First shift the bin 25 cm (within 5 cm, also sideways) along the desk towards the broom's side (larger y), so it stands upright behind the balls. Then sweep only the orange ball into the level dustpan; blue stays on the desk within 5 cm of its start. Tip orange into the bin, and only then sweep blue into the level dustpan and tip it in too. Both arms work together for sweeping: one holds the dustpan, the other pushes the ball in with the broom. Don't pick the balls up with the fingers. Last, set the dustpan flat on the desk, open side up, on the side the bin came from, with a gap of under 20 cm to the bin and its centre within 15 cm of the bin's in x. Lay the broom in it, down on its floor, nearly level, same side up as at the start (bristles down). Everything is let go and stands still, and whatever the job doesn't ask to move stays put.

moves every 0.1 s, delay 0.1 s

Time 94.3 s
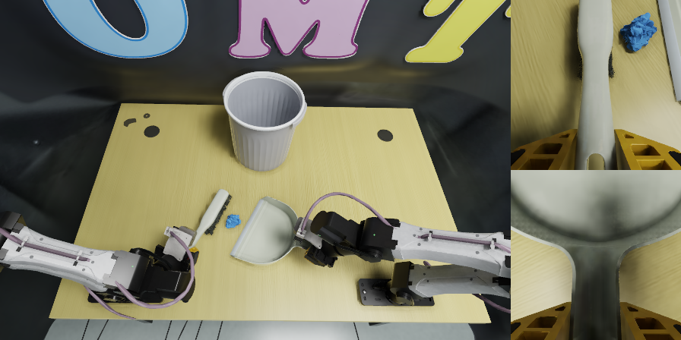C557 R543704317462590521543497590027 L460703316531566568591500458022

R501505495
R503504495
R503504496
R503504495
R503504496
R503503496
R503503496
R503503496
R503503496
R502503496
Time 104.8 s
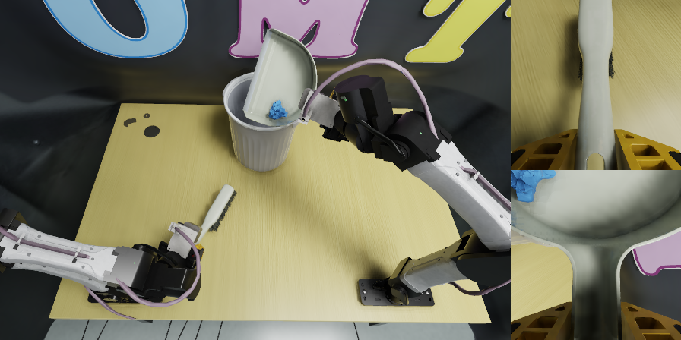C557 R546619376487546588525416548027 L465695315531567568591501458022

R505474532510499470490
R506481521508499477490
R506483519507498477490
R505482518506498477490
R504484516506499480490
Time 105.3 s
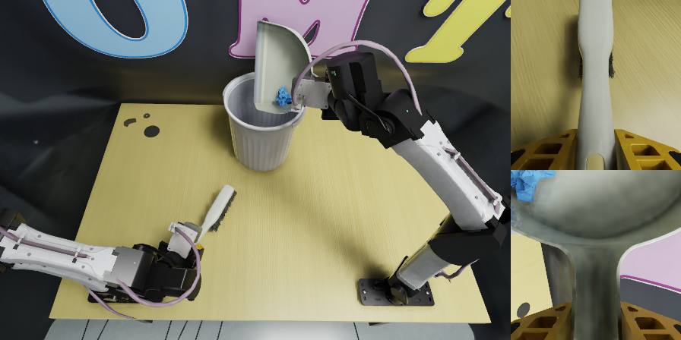C557 R545612385495541591499409541027 L465695315531567568591501458022

R503488515505499480490
R503490514505499480490
R503488514505499481490
R505491512504500484490
R505491512504500484490
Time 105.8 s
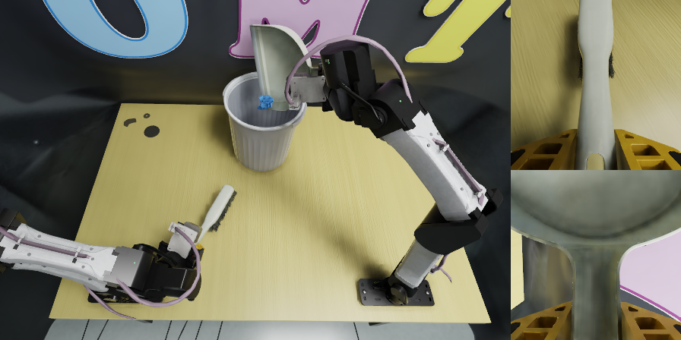C557 R543609389499538592478410537027 L465695315531567568591501458022

R505491512503500483490
R504491513503499482490
R504492512503500484490
R505494510503501488490
R506495507503501492490
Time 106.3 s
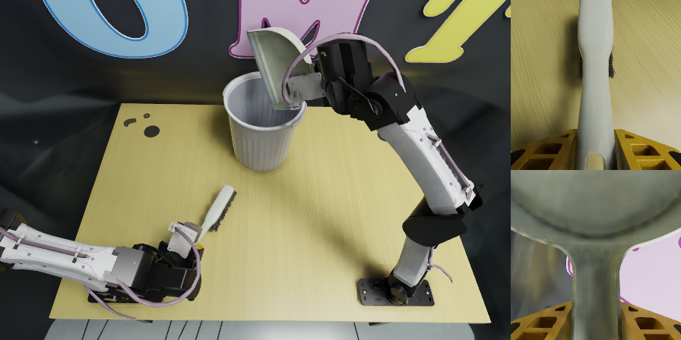C557 R542607391502537593462414535027 L465695315531567568591501458022

R506496506503502494490
R506496506503502496490
R506496506502503496490
R505499504501502497490
R503499503
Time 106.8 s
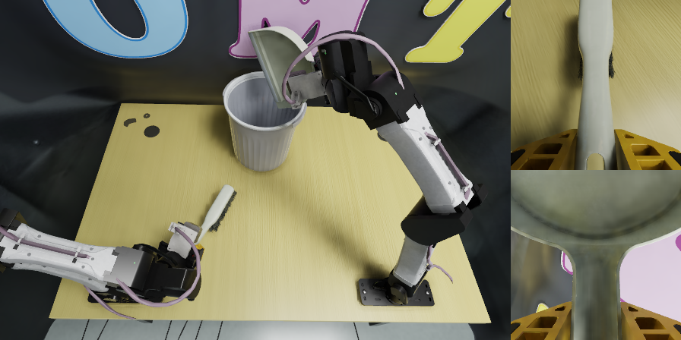C557 R543606392504536593458416534027 L465695315531567568591501458022

hold
hold
hold
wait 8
R507496498499500507490
R514493496498500513490
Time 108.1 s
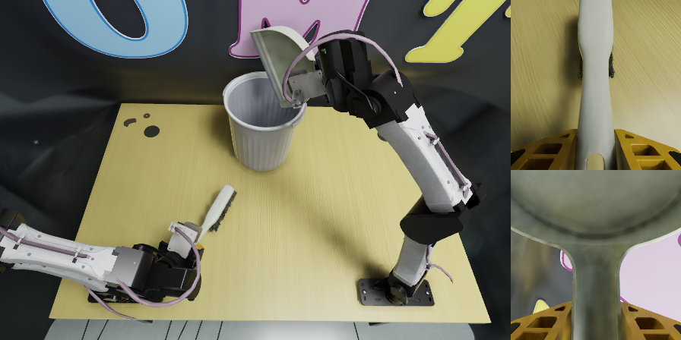C557 R544606393505535594457416534027 L465695315531567568591501458022

R525491490496500520490
R532487482494499524490
R539485473492499527490
R540485469491499528490
R525488475494498523490
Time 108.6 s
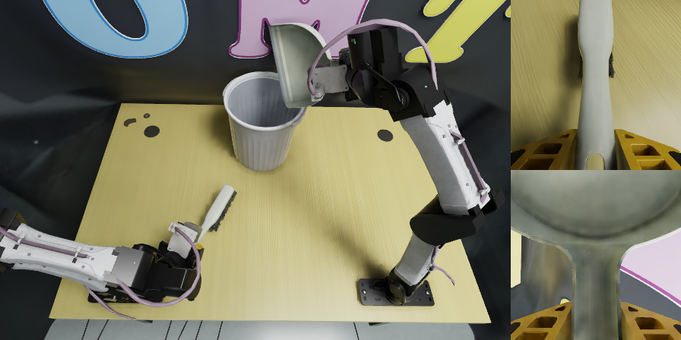C557 R557606392502544590475413543027 L465695315531567568591501458022

R521494476493497522490
R523500475490497521490
R521503476490497518490
R520506475490498518490
R520512473488497518490
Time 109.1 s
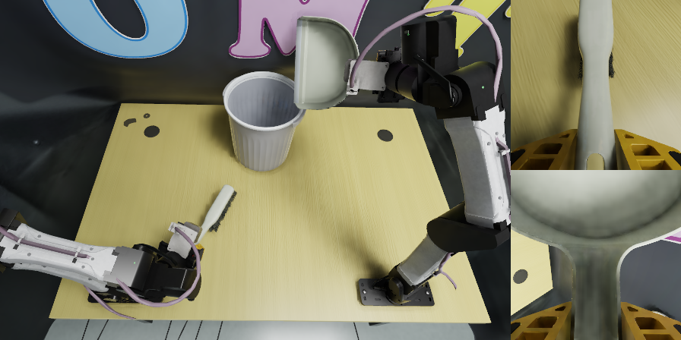C557 R571605386496552585497415552027 L465695315531567568591501458022

R520516474487497515490
R517520476487498515490
R515526476486497515490
R515531476485498514490
R512534479486498513490
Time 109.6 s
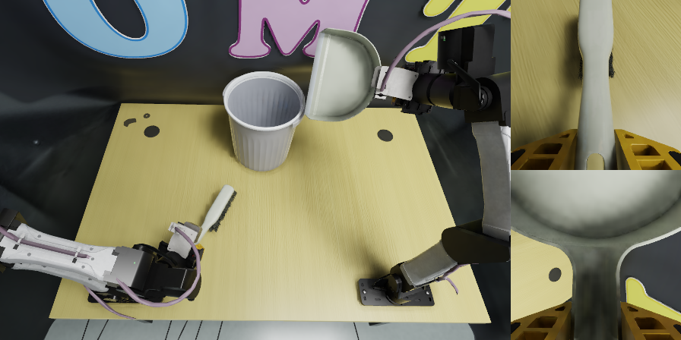C557 R584613380491564576512425565027 L465695315531567568591501458022

R508536481486498512490
R508538483486498512490
R501525486491497510490
R499526488492497510490
R498529490492497510490
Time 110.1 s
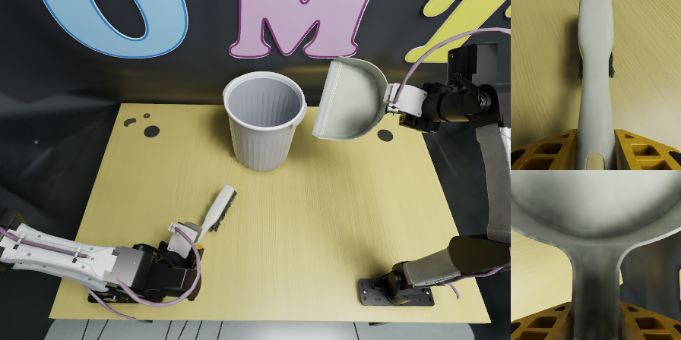C557 R592628377488575564521439576027 L465695315531567568591501458022

R502537489489499511490
R497527490492498509490
R495528492492498509490
R494531493493498510490
R496540493490500511490
